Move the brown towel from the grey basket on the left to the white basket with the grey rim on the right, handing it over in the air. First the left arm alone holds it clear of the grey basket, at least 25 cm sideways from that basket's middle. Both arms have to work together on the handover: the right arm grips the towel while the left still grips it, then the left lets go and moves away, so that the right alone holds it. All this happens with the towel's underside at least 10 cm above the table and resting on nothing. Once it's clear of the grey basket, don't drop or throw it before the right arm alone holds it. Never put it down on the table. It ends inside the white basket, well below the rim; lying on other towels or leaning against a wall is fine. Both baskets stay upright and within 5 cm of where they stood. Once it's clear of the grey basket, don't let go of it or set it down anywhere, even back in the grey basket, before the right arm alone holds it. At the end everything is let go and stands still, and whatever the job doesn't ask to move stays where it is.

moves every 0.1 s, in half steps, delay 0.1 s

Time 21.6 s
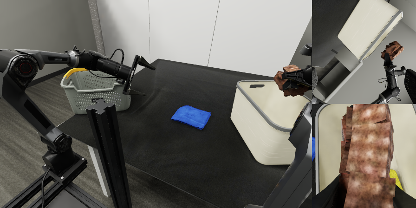C536 R621581383503577563599505490046 L490585401593537498531425558106

R514488501503502494490 L494514510495492503500
R514486501504504495490 L494516510495492503500
R514486501504504495490 L492516511495492503500
R513486502505504497490 L492516511495492503500
R513486502505504497490 L494516510495492503500
R513486502505504497490 L494516510495492503500
R513486502504504495490 L494514510495492503500
R513486502504504495490 L492516511495492503500
R511488503505504497490 L492516511495492503500
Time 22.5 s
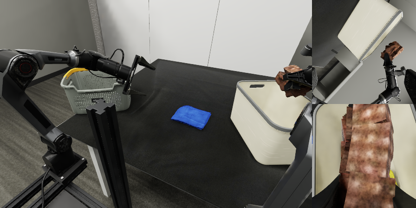C536 R622581383504578563600503491046 L490585401593537498531425558106

R511490503504504498490 L492516511495492503500
R511490503504504498490 L494516510495492503500
R511490503504504498490 L494516510495492503500
R510492502 L494512510496494502500
R510492502 L495510512496494502500
R510492502 L495510512496494502500
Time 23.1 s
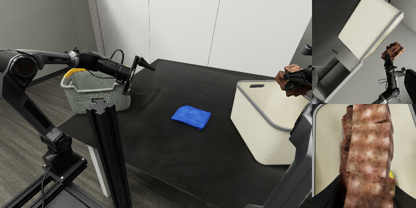C536 R622581383504577563600503491045 L490586401593537499531425559106

R510492502 L496510509496494502500
R508492503 L497510508496494502500
R508494503 L497510508496494502500
R508494503 L496510509496494502500
R508494503 L496510509496494502500
R508494503 L496510509496494502500
R508494503 L497510508496494502500
R508492503 L497510508496494502500
R508492503 L497508508496494502500
R507492501 L497508508498494501500
R507494501 L497508508498494501500
R507494501 L498508510
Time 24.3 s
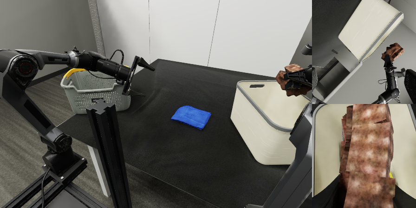C536 R622581383504577564600502491045 L489586401593537499531426560106

R507494501 L498506510
R507494501 L498504510
R507494501 L498504510
R507494501 L498504510
R505494502 L498504510
R504496503 L498506510
L497504508
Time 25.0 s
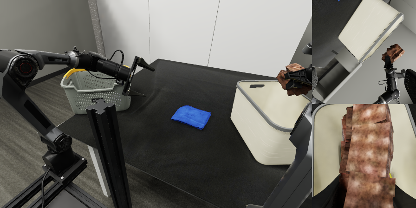C536 R623580383505577564599502490045 L489587401593537499530426560106

L498504505
L499502503
L499502503
L499502503
R504512503
R506524506497498499490
R509556513493496499490
R510582519488492499490
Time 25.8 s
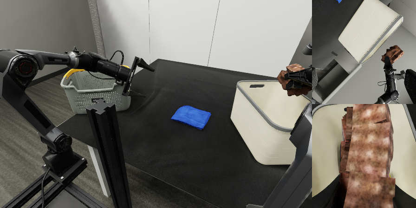C536 R624581384506577564599502489045 L489587401593538500530426560106

R510616524482486500490
R508638528479484500490
R501648524478482501490
R497648520479482500490
R491634514484484499490
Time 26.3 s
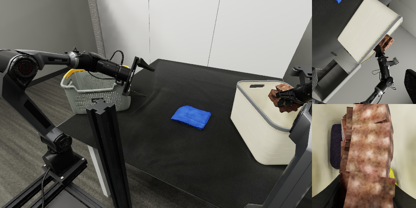C536 R627606388501584555600502495045 L489587402593538501529426561106

R489622508486484499490
R488596504492488497490
R490576503495492498490
R492550502497494499490
R490532503
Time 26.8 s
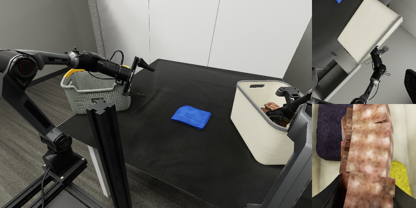C536 R626627388498588548600502501045 L489587402593538501529426561106

R488516502
R488510502
R488508502
R487506500
R487506500
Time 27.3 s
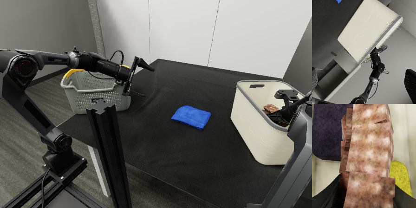C536 R627629388499588548600501502045 L489587402593538501529426561106

R487506500
R487506500
R487506500
R488506502
R490504503
R494502501
R496500500
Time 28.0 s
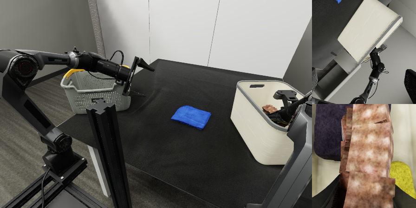C536 R626630388497588548600502503045 L489587402593538501529426561106

R496502500
R496502500
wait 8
R500500500500500500540
R500498500500500500540
R500498500500500500540
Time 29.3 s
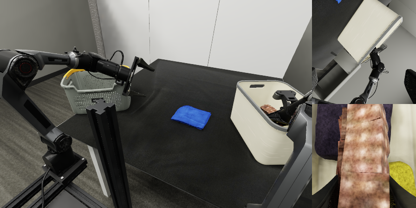C536 R625630388497588548600502503061 L489587402593538501529426561106

R500498500500500500535
R502498499500500500519
R502498499500500500508
hold
hold
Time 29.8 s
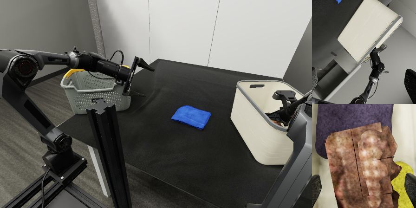C536 R625630389497588547600502503105 L489587402593538501529426561106

hold
R502486499
R502472499502500499500
R503436501505502497500
R503406501509504495500
